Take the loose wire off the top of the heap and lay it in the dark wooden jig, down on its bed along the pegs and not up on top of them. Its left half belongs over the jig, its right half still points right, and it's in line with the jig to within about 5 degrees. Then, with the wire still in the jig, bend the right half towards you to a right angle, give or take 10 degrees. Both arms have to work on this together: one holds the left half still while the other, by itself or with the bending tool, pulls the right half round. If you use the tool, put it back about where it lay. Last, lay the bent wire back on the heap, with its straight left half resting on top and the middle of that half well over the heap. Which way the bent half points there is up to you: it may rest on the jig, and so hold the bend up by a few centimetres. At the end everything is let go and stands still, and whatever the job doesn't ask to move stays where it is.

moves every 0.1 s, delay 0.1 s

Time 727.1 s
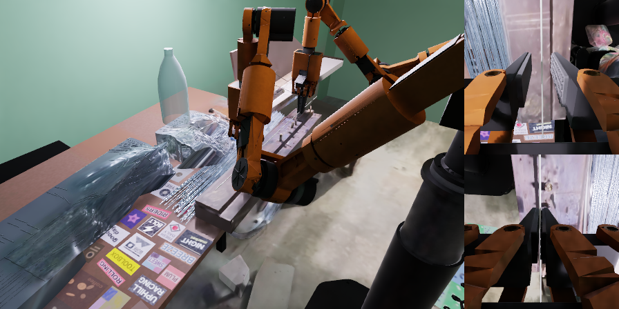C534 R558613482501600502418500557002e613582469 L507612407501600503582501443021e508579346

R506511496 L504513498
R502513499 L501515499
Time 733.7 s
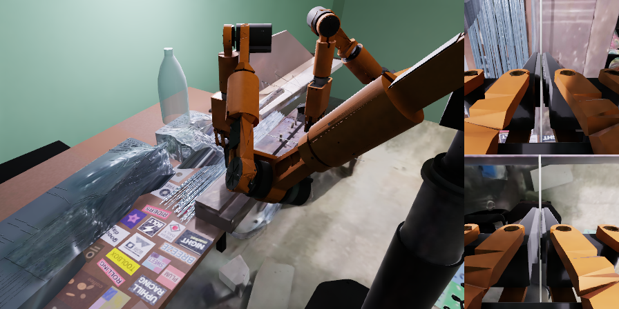C534 R555618433503600503554496584002e610582449 L495620413501600503585501448002e505576345

R472500518500498500499e486481521 L474499513500498500499
R478504514501498499499e487483517 L479505511501499499499
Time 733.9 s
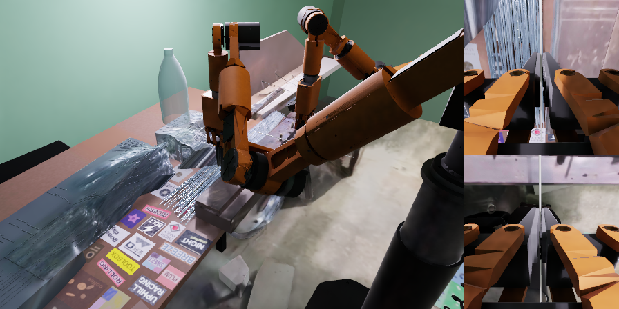C534 R549618437503600503553496585002e607579452 L489620415501600503586501450002e503573346

R482506512503499499499 L485513508503499499499
R489508507505500498499 L490518506505500498499
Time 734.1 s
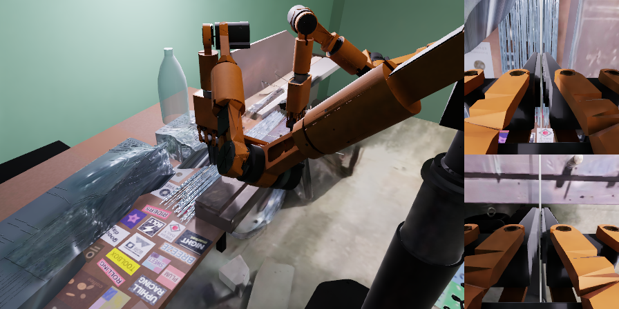C534 R544619440503600504552495585002e604575455 L485622418501600505587501451002e502571347

R494510503505500497499 L495521504505501497499
R497509501504500497499 L497518502504501497499
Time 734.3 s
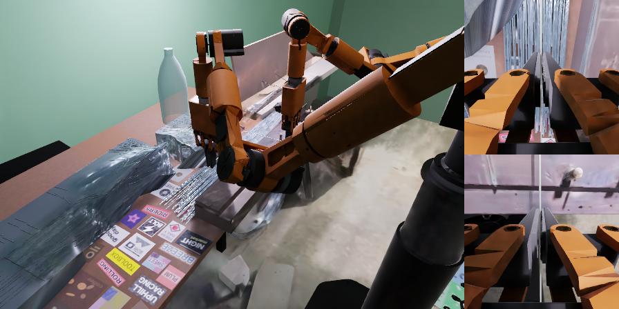C534 R542621442505600507552491585002e603573455 L483626419503600509587502451002e502573345

R497507501504500498499 L498516501504500498499
R498505501 L499512501
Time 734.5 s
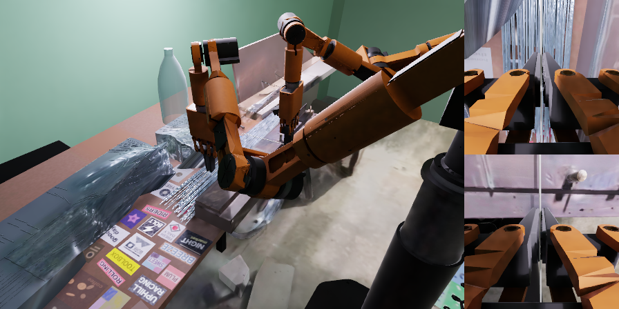C534 R541623442507599510551487585002e602572453 L483629420505599512587501451002e502575343

R499504501502500499499 L499509500501501499499
R499502501 L499503501
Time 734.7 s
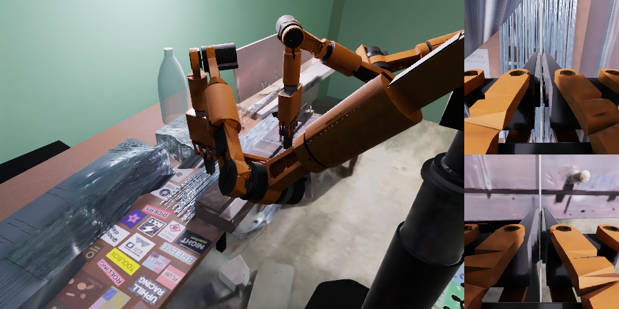C534 R541624442508599512551485585002e602572453 L483632420506599513587502451002e503576342

L500501500
hold
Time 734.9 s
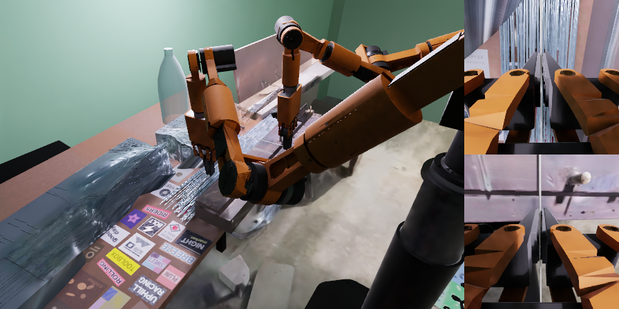C534 R541625442509599513551485585002e602571452 L482632420506599514587501451002e503576341

hold
R500500500500501500515 L500500500500500500515
R500500500500500500515 L500500500500500500515
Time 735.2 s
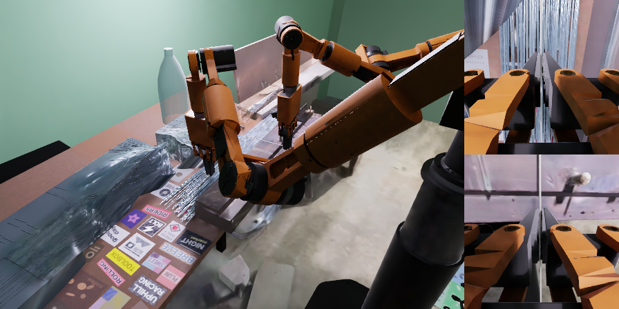C534 R541625442509599513551484584002e602571452 L482632420506599514587501451002e503576341

R500500500500500500512 L500500500500501500513
hold
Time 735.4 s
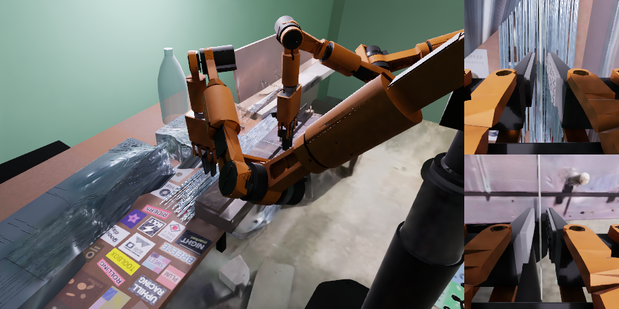C534 R541625442509599513552484584013e602571452 L482632420506599513587501450014e503576341

hold
hold
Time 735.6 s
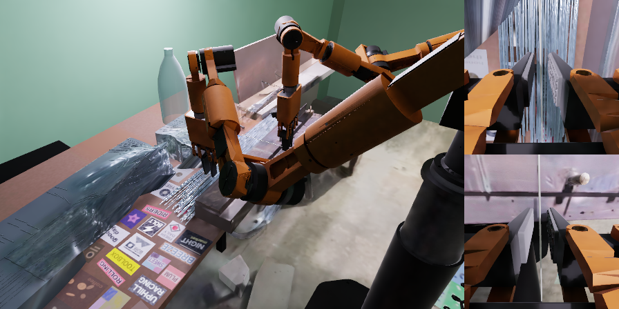C534 R541625442509599513552484584014e602571452 L482632420506599513587501450015e503576341

hold
R500491500498500501526 L500490500499500501525
